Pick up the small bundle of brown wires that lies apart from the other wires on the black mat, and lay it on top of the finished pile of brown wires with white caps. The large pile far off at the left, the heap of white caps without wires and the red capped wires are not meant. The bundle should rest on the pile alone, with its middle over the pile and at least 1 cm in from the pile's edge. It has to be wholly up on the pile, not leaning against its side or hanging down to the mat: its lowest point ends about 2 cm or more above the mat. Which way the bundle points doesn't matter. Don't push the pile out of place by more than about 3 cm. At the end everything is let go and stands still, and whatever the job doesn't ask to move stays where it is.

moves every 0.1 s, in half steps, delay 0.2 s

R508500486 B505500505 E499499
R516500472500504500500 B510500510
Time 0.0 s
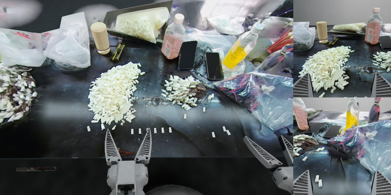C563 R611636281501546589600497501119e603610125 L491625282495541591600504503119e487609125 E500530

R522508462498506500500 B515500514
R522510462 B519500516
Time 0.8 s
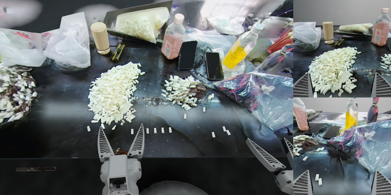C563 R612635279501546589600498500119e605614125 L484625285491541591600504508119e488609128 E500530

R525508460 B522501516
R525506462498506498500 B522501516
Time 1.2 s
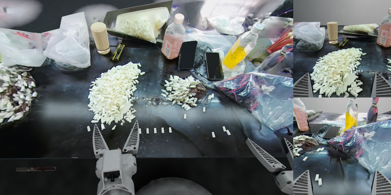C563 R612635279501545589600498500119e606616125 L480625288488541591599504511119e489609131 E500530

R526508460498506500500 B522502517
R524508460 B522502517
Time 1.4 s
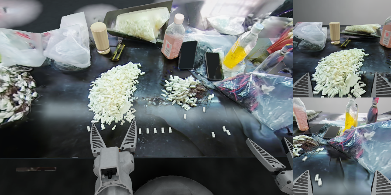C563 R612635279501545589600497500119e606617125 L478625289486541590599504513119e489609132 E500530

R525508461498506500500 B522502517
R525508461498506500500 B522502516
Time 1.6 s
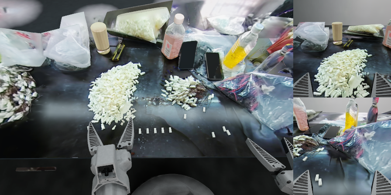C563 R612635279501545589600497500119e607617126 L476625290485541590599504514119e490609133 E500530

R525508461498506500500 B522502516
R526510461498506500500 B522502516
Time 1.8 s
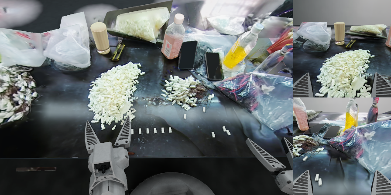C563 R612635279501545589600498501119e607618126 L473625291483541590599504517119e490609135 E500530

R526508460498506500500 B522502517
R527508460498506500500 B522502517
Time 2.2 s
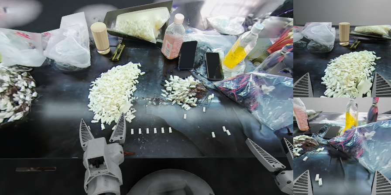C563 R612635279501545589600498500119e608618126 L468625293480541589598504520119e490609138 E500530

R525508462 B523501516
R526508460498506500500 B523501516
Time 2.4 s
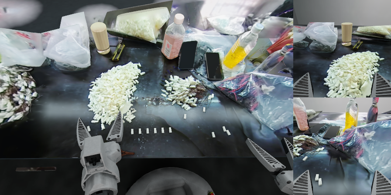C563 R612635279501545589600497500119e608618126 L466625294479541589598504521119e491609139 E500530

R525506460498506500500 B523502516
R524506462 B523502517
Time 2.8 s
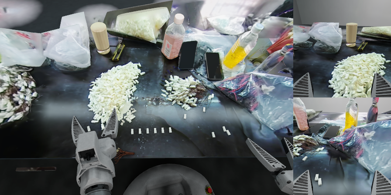C563 R612635279501546589600497500119e609618126 L461625296476541588597504525119e491609142 E500530

R523504462500506500500 B522502517
R524504463 B522502516
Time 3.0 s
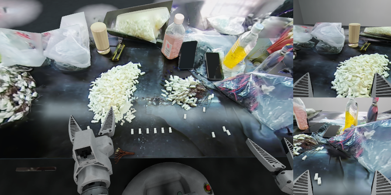C563 R612636279501546589600497500119e610617126 L458625297474541588596504526119e491609143 E500530

R526504463500506500500 B522502516
R524502463500506500500 B522501516
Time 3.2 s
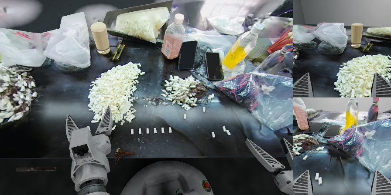C563 R612636278501546589600497501119e610617125 L456625298473541587596504528119e491609145 E500530

R525502463500506500500 B523501517
R525502463498506499500 B523501517
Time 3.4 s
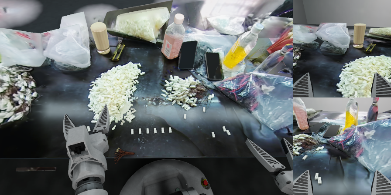C563 R612636278501546589600497501119e611616125 L454625299472541587596504529119e491609146 E500530

R517502476 B518501512
R509504490 B513502507
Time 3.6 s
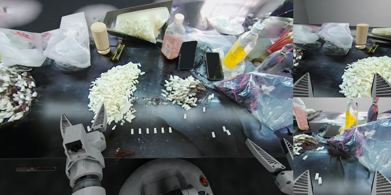C563 R612636278500546589600498501119e611615125 L451625300470541586595504531119e491609148 E500530

R506506495 B508502503
R505504497
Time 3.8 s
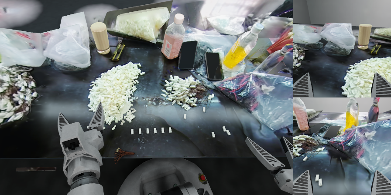C563 R611636280500546589600498501119e612614126 L449625301469541586595504532119e491609149 E500530

R505504497
R505504497
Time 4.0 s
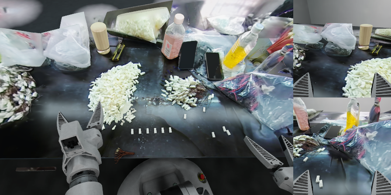C563 R611636281500546589600498501119e612614127 L448625301468541586594504533119e491609150 E500530

R504504499
R487502496499494497460
R470500495499488497460
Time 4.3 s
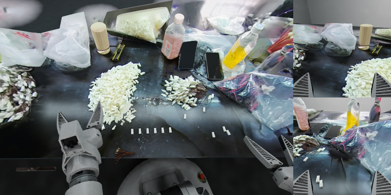C563 R611636281500546589600498501119e612614127 L448625301468541586594504533119e491609150 E500530

R435498492497476495460
R409496490494468494472
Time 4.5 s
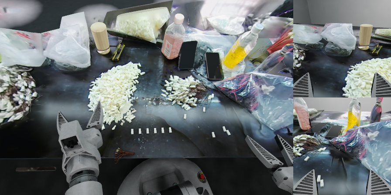C563 R609636281498546589600497503087e613615127 L448625301468541586594504533119e491609150 E500530

R389492492494460494480
R382490494494458494500
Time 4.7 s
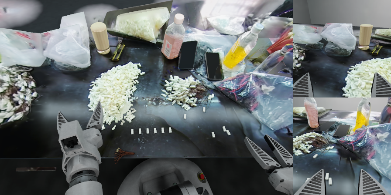C563 R605636280494547588599496509066e615615128 L448625301468541586594504533119e491609150 E500530

R383492492494458494500
R385494493494458494500
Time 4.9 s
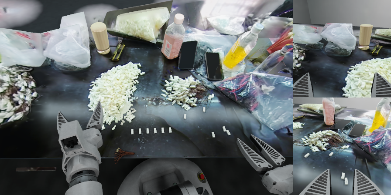C563 R591635278480550584596494526045e620617134 L448625301468541586594504533119e491609150 E500530

R387498494494458494500
R386500495494458494500
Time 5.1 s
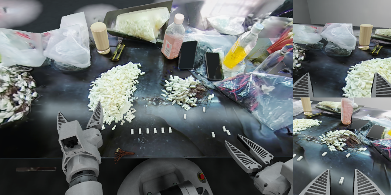C563 R579635277469553579591494541045e624619142 L448625301468541586594504533119e491609150 E500530

R388500496496458492500
R388500496496458492500
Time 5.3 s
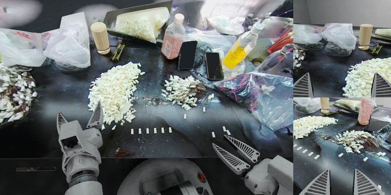C563 R567635276458556572584494554045e627619150 L448625301468541586594504533119e491609150 E500530

R390504497494460492500
R393504500494460492500
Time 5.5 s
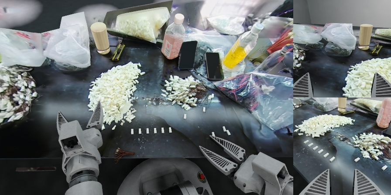C563 R555636274449558564575493566045e630619160 L448625301468541586594504533119e491609150 E500530

R395504500494460494500
R392500504495460494500
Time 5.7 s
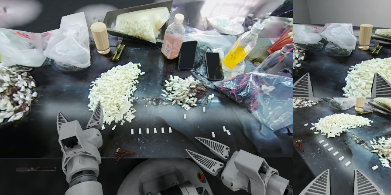C563 R543637272442561554564494577045e631617171 L448625301468541586594504533119e491609150 E500530

R391502505497460495500
R391500507497460495500e483440612
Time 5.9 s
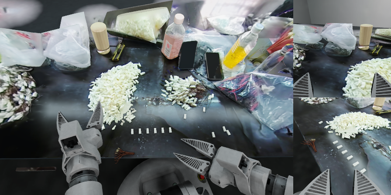C563 R532639270436564543552495586045e631613181 L448625301468541586594504533119e491609150 E500530

R398500510497462495500e476438603
R408496519499466497500
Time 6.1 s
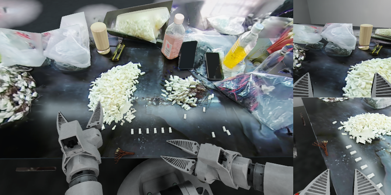C563 R520641268432566531538496592045e629609191 L448625301468541586594504533119e491609150 E500530

R420496514499472497500
R431494514501478498500
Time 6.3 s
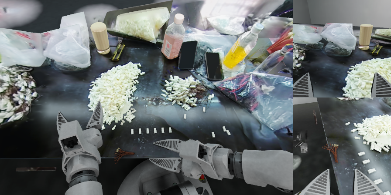C563 R510643268429568520525498597045e626603200 L448625301468541586594504533119e491609150 E500530

R450492511502484501500
R466494508502488501500
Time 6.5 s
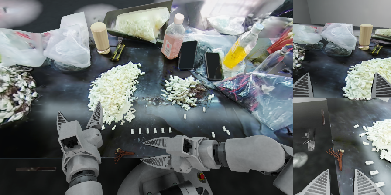C563 R503644268429569512516499599045e622599206 L448625301468541586594504533119e491609150 E500530

R484496505
R492494506
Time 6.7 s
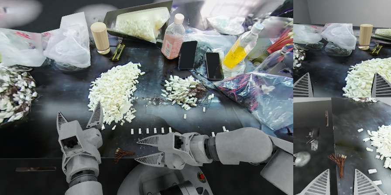C563 R499644268428569508510499599045e618596209 L448625301468541586594504533119e491609150 E500530

R497498503
hold
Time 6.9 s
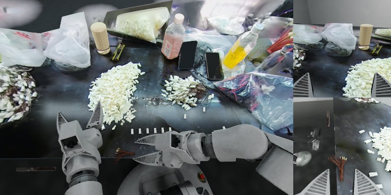C563 R498644268428569507509499600045e617595210 L448625301468541586594504533119e491609150 E500530

hold
R484510499500494500500
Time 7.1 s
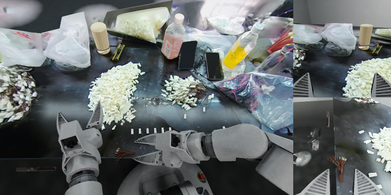C563 R498644269428569507509499600045e617595210 L448625301468541586594504533119e491609150 E500530

R469522499500488500500
R460538500500476500500
R458550499502466501500
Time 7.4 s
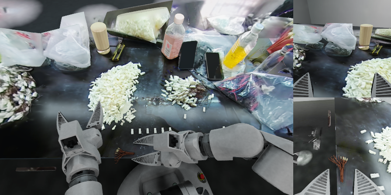C563 R496646268428569505506499600045e615594211 L448625301468541586594504533119e491609150 E500530

R467542506501478503500
R474528509501494503500
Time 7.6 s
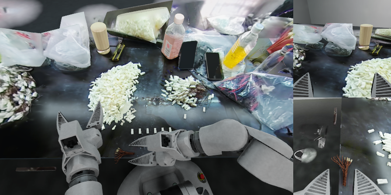C563 R492651267428570497496500600045e611592212 L448625301468541586594504533119e491609150 E500530

R483526501
R488522498
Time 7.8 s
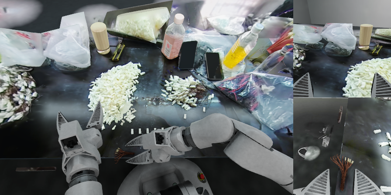C563 R489655268428569493490499600045e606590213 L448625301468541586594504533119e491609150 E500530

R494512498
R498504499
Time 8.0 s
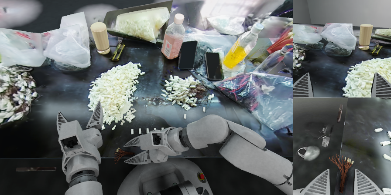C563 R488658268428569493490499600045e604590212 L448625301468541586594504533119e491609150 E500530

R500504500500500500495
R500504500500500500495
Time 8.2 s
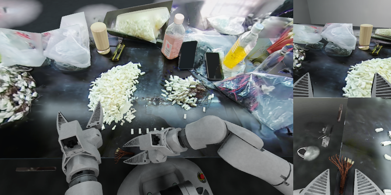C563 R488658268428569494490499600045e604590212 L448625301468541586594504533119e491609150 E500530

R500502500502500501490
R500502500502500501490
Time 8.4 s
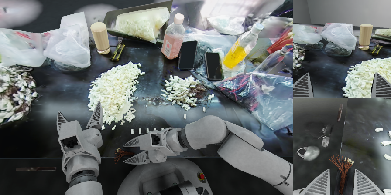C563 R488658268428569494490499600042e604590212 L448625301468541586594504533119e491609150 E500530

R502504501500500500490
R504504501501500498490
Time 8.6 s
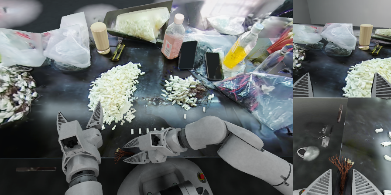C563 R487658268428569494490499599034e604590212 L448625301468541586594504533119e491609150 E500530

R504504501501500498490
R504504501499500497490
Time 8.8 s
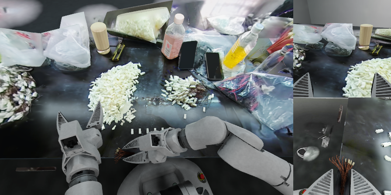C563 R487658268427568494490498599030e604591212 L448625301468541586594504533119e491609150 E500530

R504506501498500499495
R504506501500500500495
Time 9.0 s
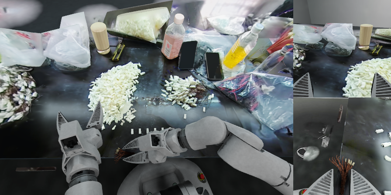C563 R487658267428569494490498599030e604591212 L448625301468541586594504533119e491609150 E500530

R504504501501502498495
R502504501501502498505
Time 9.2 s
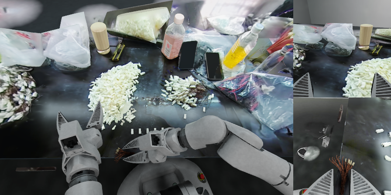C563 R487658268428569493489499599030e603590212 L448625301468541586594504533119e491609150 E500530

R503506499
R504506499
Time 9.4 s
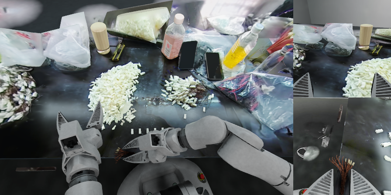C563 R487658268428569494490498599030e604590212 L448625301468541586594504533119e491609150 E500530

R504506501
R504506501
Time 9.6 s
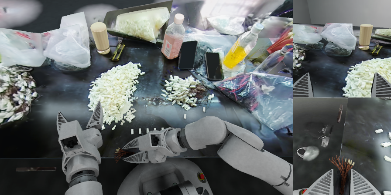C563 R487658268428569494490498599030e604590212 L448625301468541586594504533119e491609150 E500530

R504506501
R502504501
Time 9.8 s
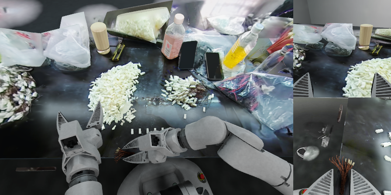C563 R487658268428569494490498599030e604590212 L448625301468541586594504533119e491609150 E500530

R502504501
R502506501
R502506501
R504486501
R507468504
R528436526
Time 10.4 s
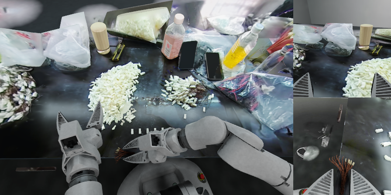C563 R487658267428569494490498599030e604590212 L448625301468541586594504533119e491609150 E500530

R544416546
R566420569500510500500
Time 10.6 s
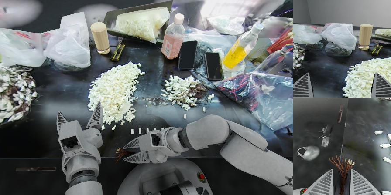C563 R488654268428569494490498599030e605589213 L448625301468541586594504533119e491609150 E500530

R579434582500518500500
R592456586500524500500
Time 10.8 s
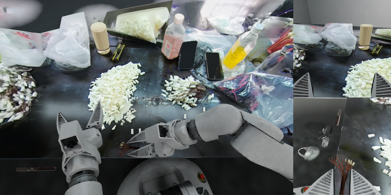C563 R493646273428569494491498600030e609587216 L448625301468541586594504533119e491609150 E500530

R596466589500528500500
R598482588498534499500
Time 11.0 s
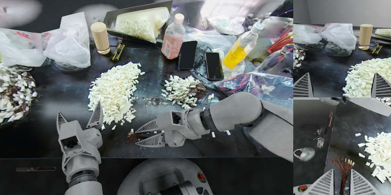C563 R501640281428569500497498600030e613585218 L448625301468541586594504533119e491609150 E500530

R599490586496536499500
R599500584496536499500
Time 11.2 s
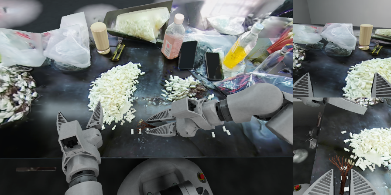C563 R510636291428569508508497600030e618584219 L448625301468541586594504533119e491609150 E500530

R599502586498536499500
R597508583498532499500
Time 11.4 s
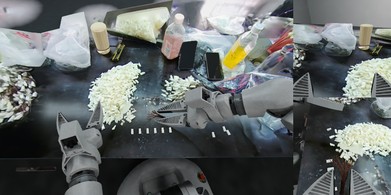C563 R517634298429569514517498598030e622585219 L448625301468541586594504533119e491609150 E500530

R598510581498530499500
R599514584497526501500
